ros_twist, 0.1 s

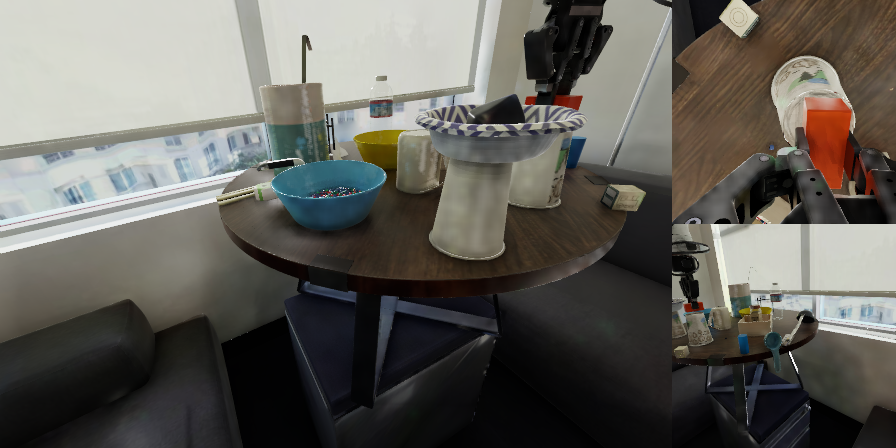R 370 3 146, -1 0 -100, 19 98 0, 28. Camera 193 490 196, 75 -47 -47, -56 -82 -7

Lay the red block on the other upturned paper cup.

twist: {linear: {x: 0.003, y: 0.002, z: -0.026}, angular: {x: -0.04, y: -0.04, z: 0.01}}
gripper: {position: 0.000}
